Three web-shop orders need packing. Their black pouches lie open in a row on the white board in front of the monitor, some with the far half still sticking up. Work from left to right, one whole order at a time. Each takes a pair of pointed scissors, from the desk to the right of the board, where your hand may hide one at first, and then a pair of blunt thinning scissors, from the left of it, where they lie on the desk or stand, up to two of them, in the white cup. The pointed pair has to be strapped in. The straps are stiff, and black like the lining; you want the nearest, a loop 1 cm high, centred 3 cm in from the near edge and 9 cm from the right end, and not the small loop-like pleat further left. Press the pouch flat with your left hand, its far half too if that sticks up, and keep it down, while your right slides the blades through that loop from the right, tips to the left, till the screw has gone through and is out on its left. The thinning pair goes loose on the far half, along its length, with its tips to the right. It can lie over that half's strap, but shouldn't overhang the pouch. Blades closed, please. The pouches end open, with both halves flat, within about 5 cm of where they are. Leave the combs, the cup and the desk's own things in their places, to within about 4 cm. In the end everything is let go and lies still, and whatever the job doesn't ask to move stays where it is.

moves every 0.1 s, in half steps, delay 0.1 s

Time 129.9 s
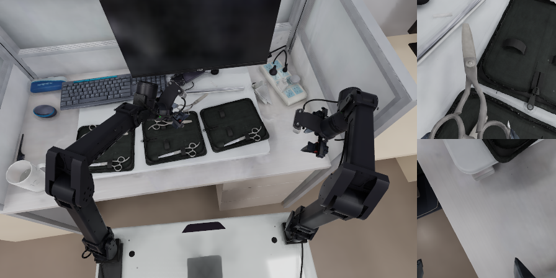C563 R579693346467594510530500595069 L477696379560567544564494423057

L559500511509532489490
L571498519511536487490
L559500509509530489490
L560502505507532489490
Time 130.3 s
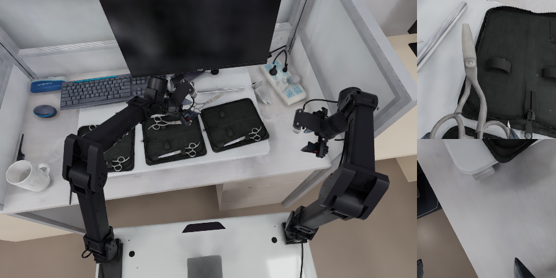C563 R579693346467594510530500595069 L487699383570563534548494413057

L569500514509538487490
L556500507507530489490
L558506501503532488490
L569504510505538486490
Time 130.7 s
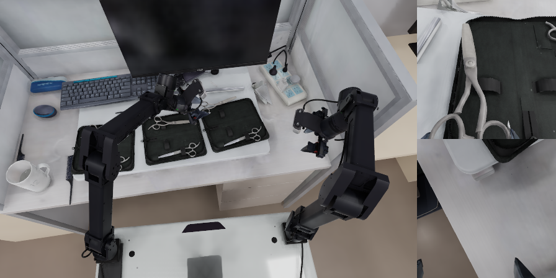C563 R579693346467594510530500595069 L497702387577559523532495405057

L552500503503530488490
L535516491501522492490
L530522497503518490490
L524530498503514490490
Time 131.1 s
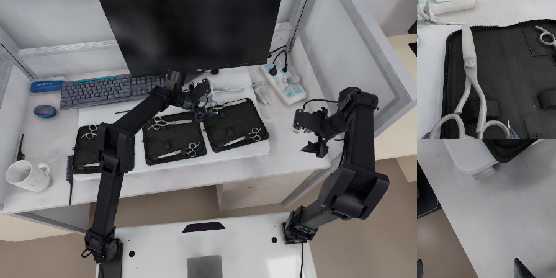C563 R579693346467594510530500595069 L505707389582556512518495402057

L517534493501508492490
L515518493503506492490
L512512495503506492490
L511510493501504494516
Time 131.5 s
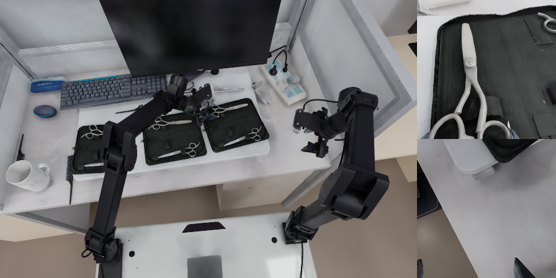C563 R579693346467594510530500595069 L506713390583555511515496401057

L509508491498504496516
L507508491498502498513
L507504495
L506498497
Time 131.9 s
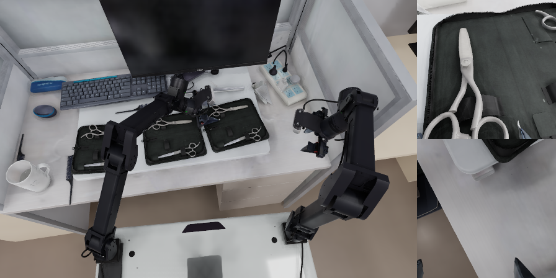C563 R579693346467594510530500595069 L506715389584554509514496401071

L506494497
L504496496
L502474498498498502500
L502450498498496504500
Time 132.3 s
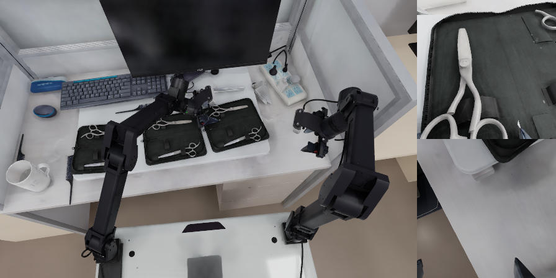C563 R579693346467594510530500595069 L507715389584554509514496401071

L493436491499492508517
L485430485501488510517
L467446471499486512508
L454466458497488512500
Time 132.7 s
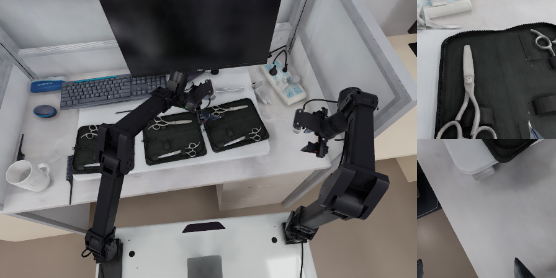C563 R579693346467594510530500595069 L506704387581557514519497402087

L457480462497490510500
L453478464499488510500
L450474459499488512500
L455472468499490510500
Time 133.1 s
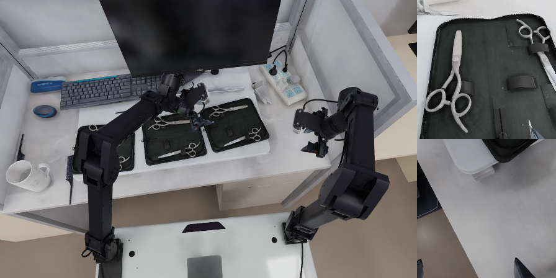C563 R579693346467594510530500595069 L497699378576563517525496403087

L455474464499488510500
L452482459497488510500
L455482464497490510500
L472488481497494506500
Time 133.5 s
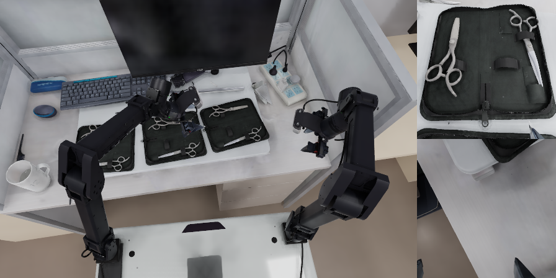C563 R579693346467594510530500595069 L489693370571567522531498405087

L475494484497494506500
L476494480497494506500
L476490480497494506500
L479492486500494504500
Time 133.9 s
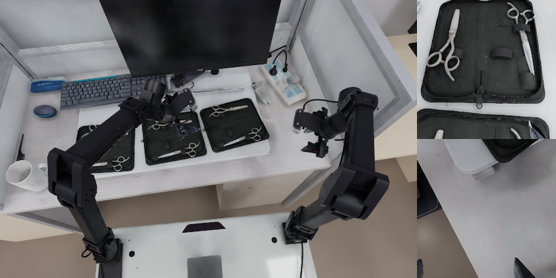C563 R579693346467594510530500595069 L485691367568569523534498406087

L481496488498494504500
L483496490498496504500
L483496490498496504500
L483498488498496504500
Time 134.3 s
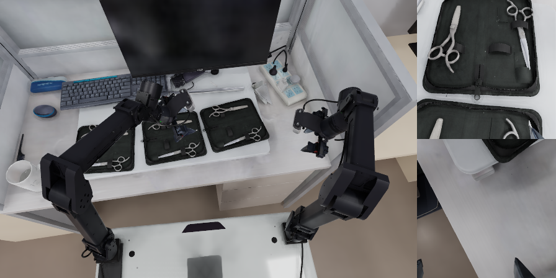C563 R579693346467594510530500595069 L483689364567570524536498407087

L483498488500496504500
L489498493
L492500497
L494502499
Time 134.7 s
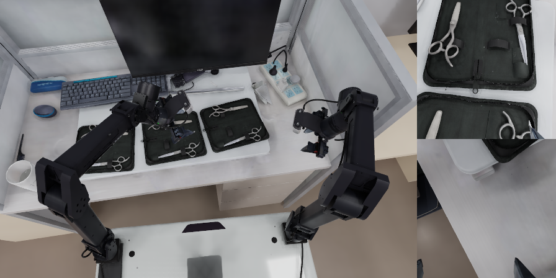C563 R579693346467594510530500595069 L481689363566571525537498407087

L494502499
L494502499
L494500499
L496500500
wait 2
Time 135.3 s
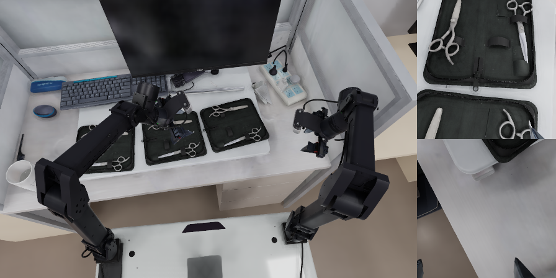C563 R579693346467594510530500595069 L481689362565572525538498407087

hold
hold
hold
hold
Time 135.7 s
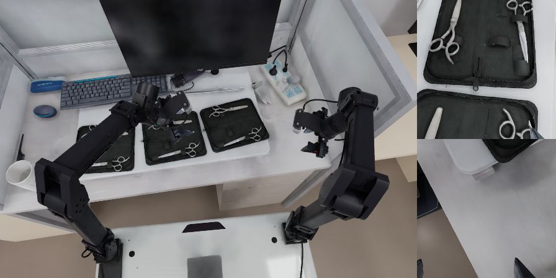C563 R579693346467594510530500595069 L480689362565572525538498407087

hold
hold
hold
hold
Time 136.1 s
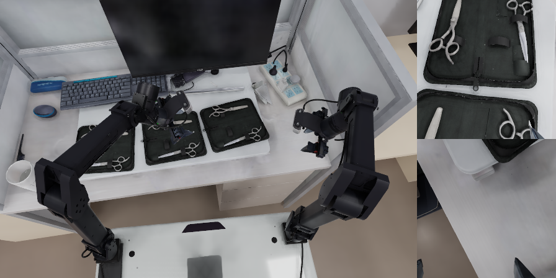C563 R579693346467594510530500595069 L480689362565572525538498408087

hold
hold
hold
hold
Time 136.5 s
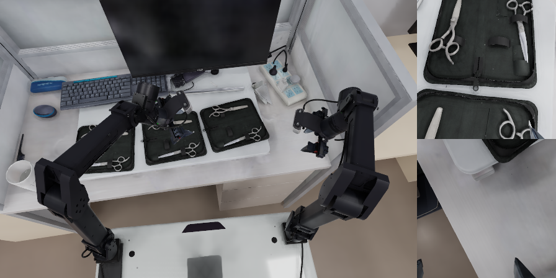C563 R579693346467594510530500595069 L480689362565572525538498408087

done
